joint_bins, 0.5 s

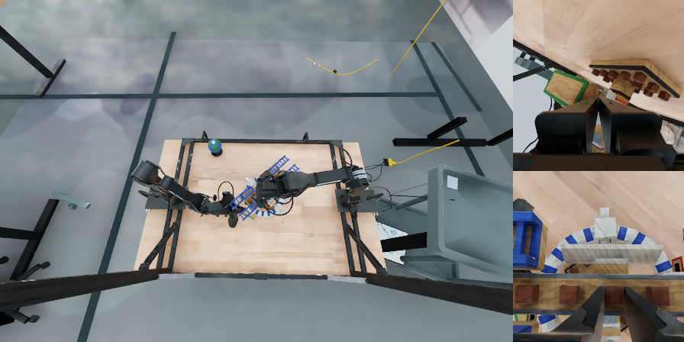R joints 9 111 105 -66 24 50, 6 -16 205, 36 35 -87, 70 -72 0, 13. L joints -20 91 23 37 -24 -44, -64 93 79, 11 -88 -47, 83 34 -44, 0. Camera -290 22 1046, 41 1 -91, 2 -100 0

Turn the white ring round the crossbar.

128 128 128 128 128 128 0 122 133 135 123 119 121 0
